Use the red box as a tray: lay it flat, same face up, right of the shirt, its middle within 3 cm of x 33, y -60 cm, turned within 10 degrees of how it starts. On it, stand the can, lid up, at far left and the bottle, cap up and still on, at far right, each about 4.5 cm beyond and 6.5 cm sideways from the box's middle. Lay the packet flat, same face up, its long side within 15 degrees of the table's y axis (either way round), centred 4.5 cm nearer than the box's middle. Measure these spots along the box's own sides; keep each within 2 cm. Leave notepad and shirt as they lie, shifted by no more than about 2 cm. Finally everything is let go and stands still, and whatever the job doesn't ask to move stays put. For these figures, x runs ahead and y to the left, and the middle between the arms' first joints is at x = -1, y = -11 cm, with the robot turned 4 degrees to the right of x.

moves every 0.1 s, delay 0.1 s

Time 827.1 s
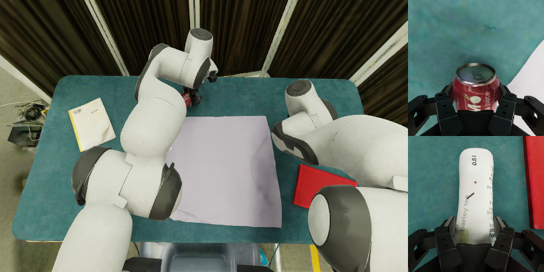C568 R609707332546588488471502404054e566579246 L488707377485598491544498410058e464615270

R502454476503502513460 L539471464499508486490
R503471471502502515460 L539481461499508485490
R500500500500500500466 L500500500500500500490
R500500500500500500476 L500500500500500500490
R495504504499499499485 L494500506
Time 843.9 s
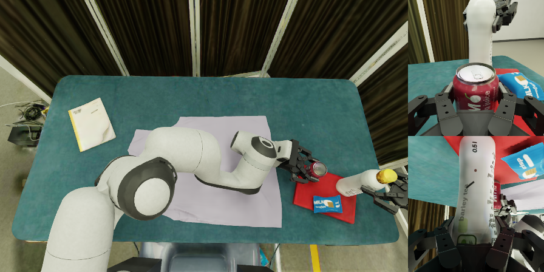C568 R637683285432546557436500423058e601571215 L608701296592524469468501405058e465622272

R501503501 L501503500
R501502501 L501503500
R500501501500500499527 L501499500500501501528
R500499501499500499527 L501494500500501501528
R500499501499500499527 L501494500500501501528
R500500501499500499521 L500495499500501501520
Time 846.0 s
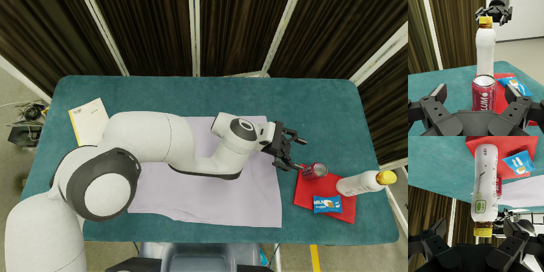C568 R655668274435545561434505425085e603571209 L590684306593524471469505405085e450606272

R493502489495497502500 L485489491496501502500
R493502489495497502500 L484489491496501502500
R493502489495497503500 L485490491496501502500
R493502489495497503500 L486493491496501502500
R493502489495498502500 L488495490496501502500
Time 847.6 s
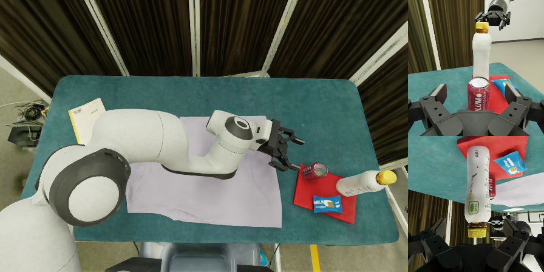C568 R654668271432546558436501424085e603571209 L586680305592524469468502405085e446601270

L497499497
L498500498
L498500498
L498499498
L498499498
L498499498
L498499498
L498499498
L498500498
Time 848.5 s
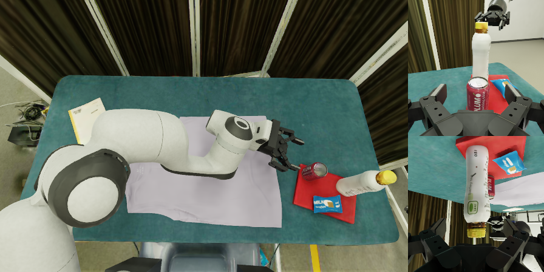C568 R654668271432546557436500423085e603571209 L586680304592525469468501405085e446601270

L498500499
hold
hold
hold
hold
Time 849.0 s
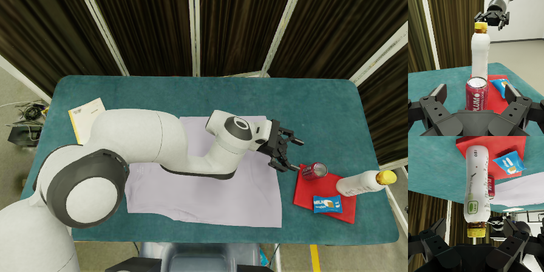C568 R654668271432546557436500423085e603571209 L585680304592525469468501405085e446600270

hold
hold
hold
hold
hold
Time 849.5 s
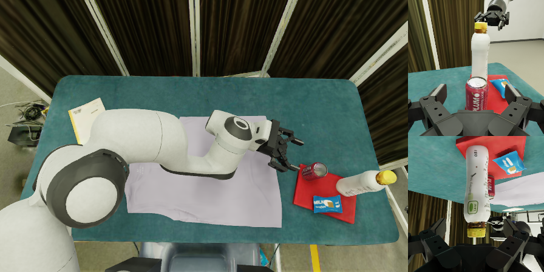C568 R654668271432546557436500423085e603571209 L585680304592525469468501405085e446600270

hold
hold
hold
hold
hold
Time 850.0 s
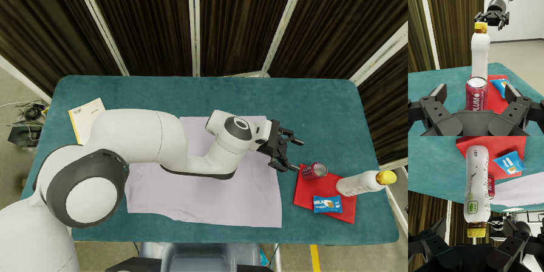C568 R654668271432546557436500423085e603571209 L585680304592525469468501405085e446600270

done
